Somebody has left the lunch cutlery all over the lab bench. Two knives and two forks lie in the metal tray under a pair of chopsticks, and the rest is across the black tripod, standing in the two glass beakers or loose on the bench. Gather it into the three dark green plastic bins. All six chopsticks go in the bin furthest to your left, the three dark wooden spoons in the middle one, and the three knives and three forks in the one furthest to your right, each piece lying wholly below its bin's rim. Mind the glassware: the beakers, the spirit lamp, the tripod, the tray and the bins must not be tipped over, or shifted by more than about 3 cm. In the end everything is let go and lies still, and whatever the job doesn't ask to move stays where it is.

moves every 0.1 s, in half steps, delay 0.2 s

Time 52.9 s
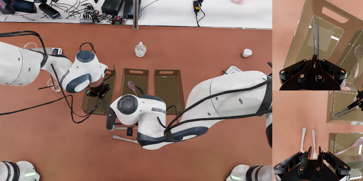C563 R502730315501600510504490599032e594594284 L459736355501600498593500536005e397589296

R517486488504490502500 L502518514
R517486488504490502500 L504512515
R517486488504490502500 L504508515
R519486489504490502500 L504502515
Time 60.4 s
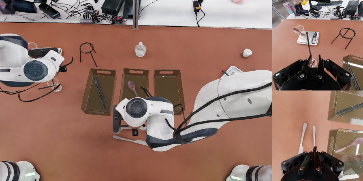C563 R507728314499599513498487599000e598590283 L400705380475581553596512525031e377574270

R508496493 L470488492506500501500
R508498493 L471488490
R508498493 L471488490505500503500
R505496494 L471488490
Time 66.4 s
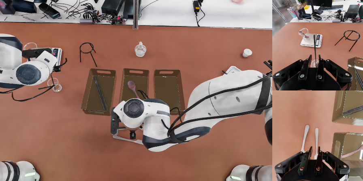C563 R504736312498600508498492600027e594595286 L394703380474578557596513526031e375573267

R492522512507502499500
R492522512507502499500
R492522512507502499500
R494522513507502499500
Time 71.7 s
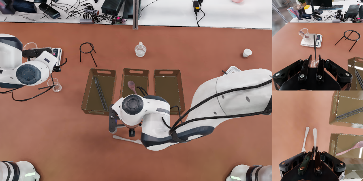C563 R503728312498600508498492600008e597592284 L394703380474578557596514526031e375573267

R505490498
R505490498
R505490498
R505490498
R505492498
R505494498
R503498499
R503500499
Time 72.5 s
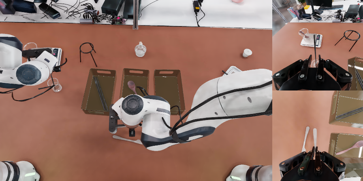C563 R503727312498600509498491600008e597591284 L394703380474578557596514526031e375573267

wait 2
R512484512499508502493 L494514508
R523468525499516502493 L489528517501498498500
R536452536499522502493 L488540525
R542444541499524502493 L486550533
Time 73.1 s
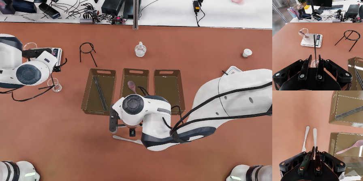C563 R504726313498600508501492600008e599590283 L394703380474578557596514526031e376573268

R545444540499524502493 L488548539
R544446537499524502493 L491544540
R548462539499528502493 L494538539
R550474543499530502493 L496532536
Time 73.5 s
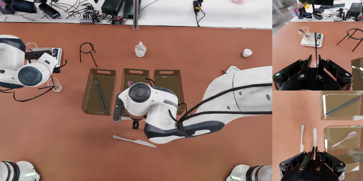C563 R510718320498600507514493599008e604586281 L391708381472578556595515527031e376574272

R555488547499532502493 L497528532
R555494552499536502493 L498526530
R556498554499538502493 L499524529
R552500557501538503493 L500524527
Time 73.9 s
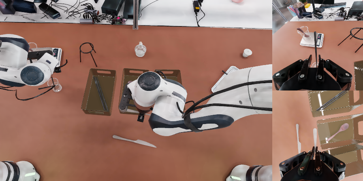C563 R518714327499600506528495596008e608583279 L390710384472578556595515527031e377575277

R550500556501538503493 L499522524
R549500555501538503493 L501518521
R548500557500540504493 L502516519498500495468
R548500557500540504493 L502514519498500495468
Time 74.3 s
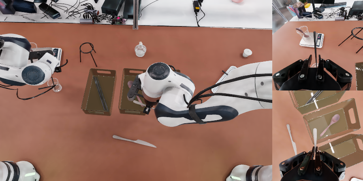C563 R527715335500600505544496590008e611582280 L390712385472577556595515527031e377576278

R547500559502540505493 L503514517498500495472
R547500559503538504493 L501514516498500495482
R547500559503538504493 L502514514498500495491
R545500558502538505493 L502516514498500495494
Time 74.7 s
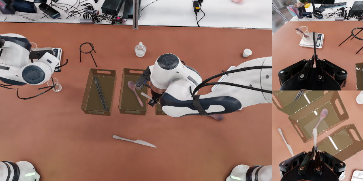C563 R536715343500600504560497580008e613582281 L390712385472577557595515527005e377576279

R545500558502538505493 L502516514498500495494
R546500561501538503493 L502516514498500495494
R546502561501540503493 L496488522
R546502561501540503493 L491460531499498497494
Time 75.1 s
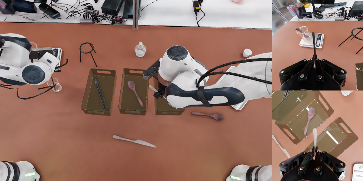C563 R544714351500600503573498568008e616582282 L390712385472577557595515527005e377576279

R543502562501538503493 L493434537
R542504563501538503493 L495414538
R534518562501536503493 L497402534
R529532559501532503493 L496398531
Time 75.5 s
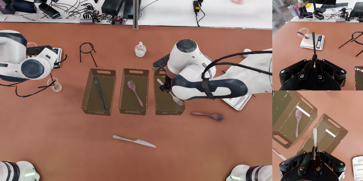C563 R553715358500600502584499554008e618582283 L390706390471578555595514529005e376575277

R515556547501524503493 L495426520
R499574538501516503493 L493456510
R488590528501510503493 L492482503
R486594524502508501493 L494496499
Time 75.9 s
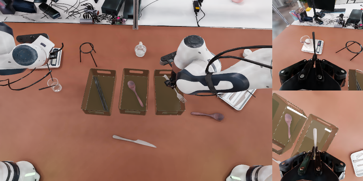C563 R559718363500600502590500543008e618583286 L390693394473578557595513529005e375574271

R486574524504504500493 L492500498
R485566526505504498493 L492500498
R485556526505502498493 L492500498
R485554526505502498493 L492500498
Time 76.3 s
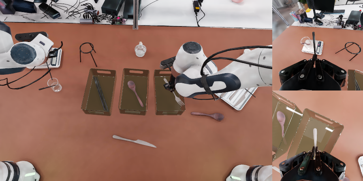C563 R559729363499600500591501541008e616587292 L390693394473578557595513528005e375574270

R487550527505502498493 L492500498
R487546527505502498493 L494500499
R487542527505502498493 L496500498
R487540527507500499493
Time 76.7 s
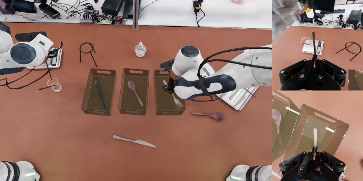C563 R558734363499600500591501541008e615589294 L389693394472578556595514528005e375574270

R487536527507500499493
R488536525505500498493
R488536523505502498493
R488532523505502498493
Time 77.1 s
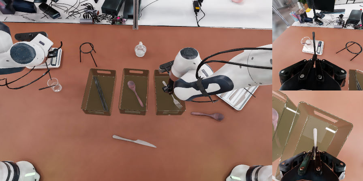C563 R558736363498600500591501541007e614591296 L389693394472578556595514528005e375574270

R488528523505502498493
R488522523505500498493
R488520525505500498493
R488518525505500498493
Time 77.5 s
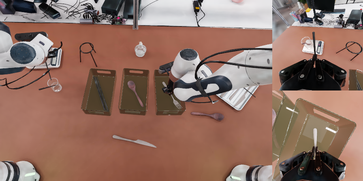C563 R558738363498600500591502541007e614591297 L389693394472578556595514528005e375574270

R488520523505500498493
R488520523505500498493
R489520522505500498493
R489520522505500498493
R489520522505500498493
R489520522505500498493
R489520522505500498493
R488518519
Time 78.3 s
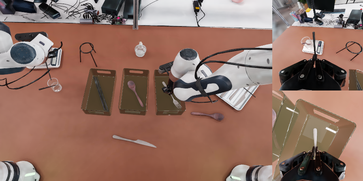C563 R558738363498600501591501541007e614592298 L389693393472578556595514528005e375574270

R491514513
R496508509
R499502506
R500498504
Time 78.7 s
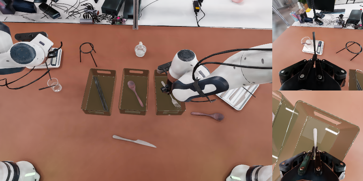C563 R557741365499600502591500541007e612593299 L389693393472578556595514528005e375574270

hold
hold
hold
hold
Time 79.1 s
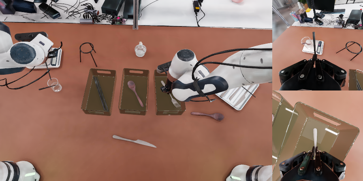C563 R557740366499600502591500541007e612594299 L389693393472578556595514528005e375574270

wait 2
R503500499500500500515
R503500499500500500515
R501500498500500500514
R501500498500500500505
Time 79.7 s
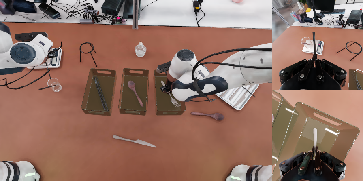C563 R557740366499600502591500541017e612594299 L389693393472578556595514528005e375574270

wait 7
R501476498
R501452498
R501428498
R503412495
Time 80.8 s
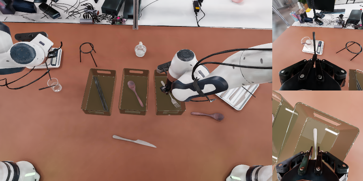C563 R556740367499600503591500541022e613593298 L389693393472578556595514528005e375574270

R504404488
R504404482
R510408480
R512412479
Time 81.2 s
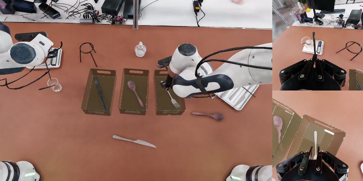C563 R556728368500600505592498540022e614589293 L389693393472578556595514528005e375574270

R536434482495496502500 L503478499
R557456484496494503500 L505454498498500499494
R575476484497492505500 L522448491491500496494
R585488482497492505500 L538448486486500493494
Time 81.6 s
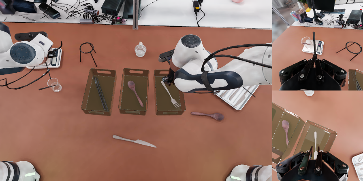C563 R558718369500600506592498540022e618584288 L390692393472579555595513528005e375573268

R586492484501492507500 L555472478482500491494
R583492485503490508500 L566498475478500489494
R580492486503490508500 L571516477477500488494
R580490486503490508500 L571524482474500489494
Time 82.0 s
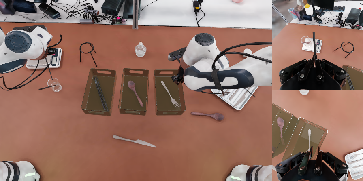C563 R571717370498600507591499542022e622581285 L396686390476584548595510528005e375573264

R581490489504490506500 L571526486474498489494
R581492489505490507500 L573530492474498489494
R580494491505492507500 L574532494474498489494
R580498491505492507500 L575532497474498489494
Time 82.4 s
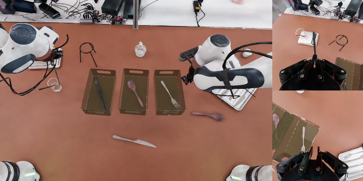C563 R582717371496600509589500546022e626579282 L406689384482591537596507529005e376573265

R582498492505492507500 L575532497472498488494
R582500492505490507500 L575532497472498488494
R581500493506490505500 L575532497472498488494
R581500493506490505500 L577532498474498489494
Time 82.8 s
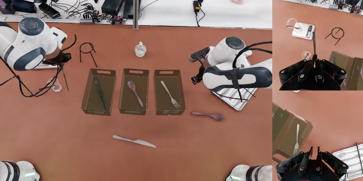C563 R594718371493599511588501548022e629578280 L416693380488597523595505529005e379574270

R579500494506492505505 L577532498474498489494
R579500494506492505505 L577532498471498490494
R579500494506490505500 L577532498471498490494
R580500495506490505500 L576532500471496490494
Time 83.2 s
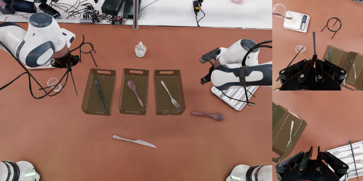C563 R606720372490599513586501551027e631578279 L427697376494599510595502531005e382576275

R580500497506490505500 L576534500472496488494
R580500497506492505500 L576534500472496488494
R577500498506492505500 L576534500472498488494
R577500498507490504500 L576534500471498490494
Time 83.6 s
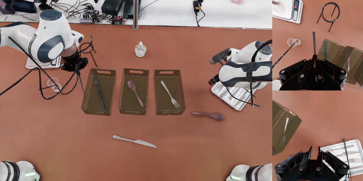C563 R618721373488598515584502554027e634577279 L437701372501600496595501533005e386578282

R576500500509490504500 L576534500471498490494
R576502500509490504500 L576534500471498490494
R576504500507492504500 L573540501474498489494
R576506500507492504500 L569546501474498489494
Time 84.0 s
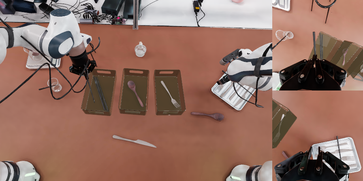C563 R630722374486597518582502557027e637577279 L448705368506598482594500534005e389582289

R575508501506492505500 L558558504479498492494
R574510503506490505500 L547568510483498494494
R575512506506490505500 L531578513488498496494
R573514510508490506500 L521584517492500498494
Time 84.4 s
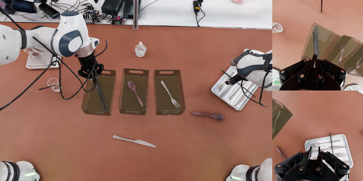C563 R642722374484597521581500559027e640577279 L456711365511595471594499535005e392587297

R571512515507490508500 L512588521
R567512518507490508500 L512588526
R546510516505492507500 L509568527
R537508516505492507505 L509562527
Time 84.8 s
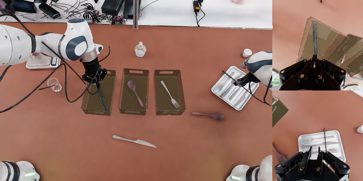C563 R654724374483596524579499561027e643578281 L458722364512594467594501535005e394592303

R530508515503492508505 L509554527
R528506516503492508500 L509552527
R526504515503494508500 L507548526
R522504515505494509500 L507544526
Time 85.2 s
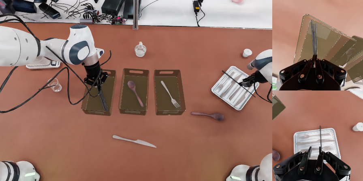C563 R660725375482595524578498563033e646579282 L458728364512593466594501535005e395595306

R516504512505494509500 L505542525
R514504512503494508500 L505538525
R512504512504496506500 L505536525
R512502512504496506500 L505536525
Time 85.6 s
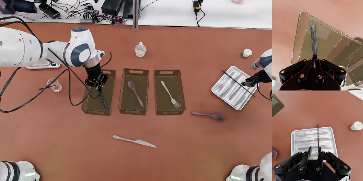C563 R664725375481595525577498564033e648580283 L458732364512593466594501535005e396597308

R512502512504496506500 L505536525
R507502512504496506500 L505532525
R502502510503496508500 L504528524
R497502510503496508500 L504524524
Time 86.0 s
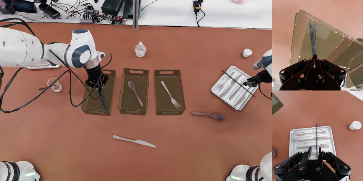C563 R667725376481595526577498564033e649580284 L458734364512593466593501535005e396598309

R496500509503496508500 L504520524
R495500511502496505500 L504520524
R495500511502496505500 L505520522
R495500511502496505500 L502518519
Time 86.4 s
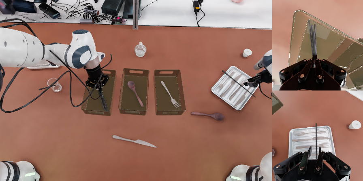C563 R667726376481595526577498564033e649580284 L459735365513593466593500536005e397599309

R494500508502496505500 L501516516
R494500508502496505500 L501514516
R494500508502496505500 L499514515
R494500508502496505500 L499514515
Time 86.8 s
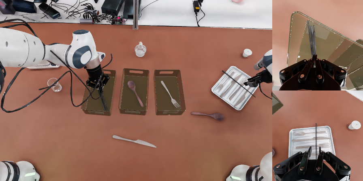C563 R667725376481595526577498564033e649580284 L459735365513593467593500536005e397599310

R494500508502496505500 L499514515
R496500509502498505500 L499514515
R496500507 L499514515
R497502505 L497512514
R496502503 L497510510
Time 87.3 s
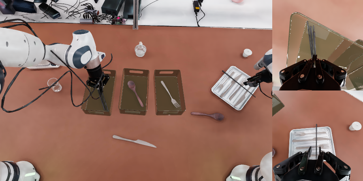C563 R667725377479594526576499565033e649580284 L459736366513594467593500536005e397600310

L496506507
L497502505
L496500503
L496500503
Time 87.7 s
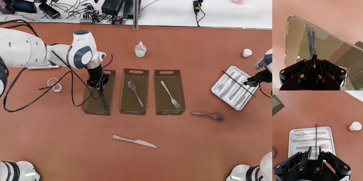C563 R667726377479594526576499565033e649581285 L459737367513594468593500536005e398600310

L496500503
L496500503
L496500503
L495500502
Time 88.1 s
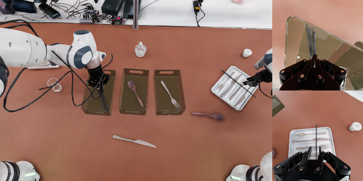C563 R666726377478594526576499565033e650581285 L459737367513594468593499536005e398601310

L495500502
L495500502501500503514
L496500500501500503514
L497500501499500502514
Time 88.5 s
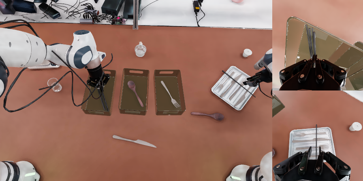C563 R666726377478594526576499565033e650581285 L459737367513594468593499536006e398601310

L497500501499500502505
hold
L496500500
L496500500
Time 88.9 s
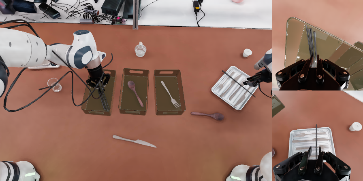C563 R666726377478594526576499565033e650581285 L459737367513594468593499536020e398601310

L496498498
L496498498
L496498498
L496498498
R515510487 L496474498
R530522475 L497452496
R532538476 L496430496
R524550478 L495412493
R510550489 L491404491
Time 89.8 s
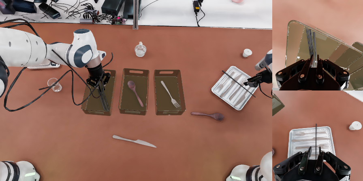C563 R669727375478594527576499565033e651582286 L460735368513594468594499535020e397599310

R501546503 L488404488
R498536513 L478410487
R500528513 L465416485497496501500
R503522513 L448430483496498498500
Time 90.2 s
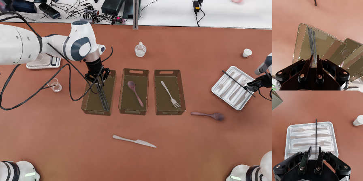C563 R669734373476594526576501565033e654584289 L460722369512594468594499534020e396595306

R505518509503502495500 L434442481495498497500
R505516507503502495500 L423454475494500495500
R505514507 L418462473493502492500
R506510505 L419464469493502492500
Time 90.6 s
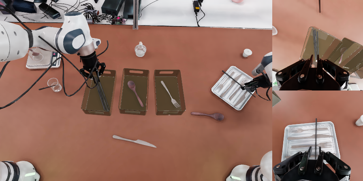C563 R668737375477594526576501565033e655586291 L453714370512594467594499534020e392591302

R509508504 L422464468494502490500
R510504503502500496468 L425462467494502490505
R510502503500500496468 L426462465494502490505
R508502502500500496471 L427462466494502490505
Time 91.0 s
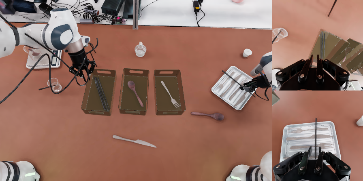C563 R668738375477594526576501565029e655586292 L441711370514593465594498533021e387588300

R506502501500500496481 L427462466493502488500
R506502501500500496490 L428462469493502488500
R506502501 L428464469493500488500
R506502501 L430464470495500488500
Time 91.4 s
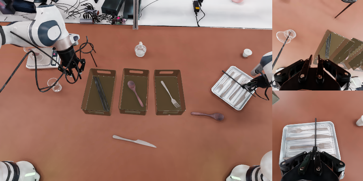C563 R668738375477594526576500565004e655586293 L429707369516591463595496531026e383585297

R506502501 L431464468495502488500
R499474497499500497496 L434464467495502488500
R490446493497498501496 L435464468495502488500
R492418494 L435464470495502488500
